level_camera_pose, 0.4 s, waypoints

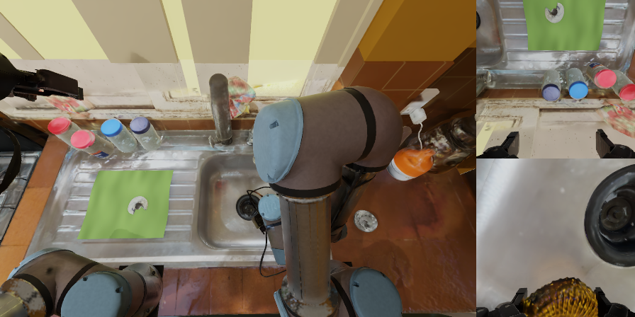R 175 887 186, 24 96 15, -52 0 86, 77. L -357 322 299, 0 87 50, -100 1 -1, 88. Camera 754, 1 90 44, 100 -1 0
R544722297524596515448500586077 L411580325500587550400501499088

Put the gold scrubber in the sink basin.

R544722296524596515449499586063
